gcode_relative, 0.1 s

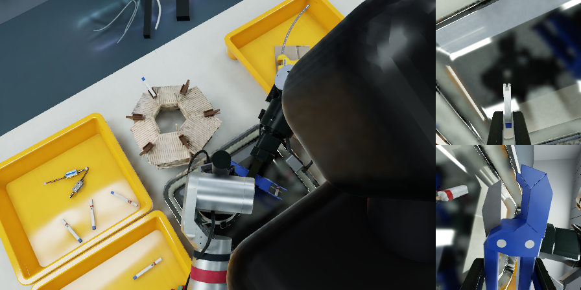R 221 -38 54, -41 84 -35, -16 32 94, 45. L 200 83 34, 2 0 -100, -35 -94 0, 6. Camera 89 156 891, 28 -19 -94, -57 -82 0

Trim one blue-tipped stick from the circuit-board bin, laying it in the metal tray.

T1 G91 G1 X0.0 Y0.0 Z0.0 A0.0 B0.0 C0.0 S42.8
T2 G91 G1 X0.0 Y0.0 Z0.0 A0.0 B0.0 C-0.3 S0.0
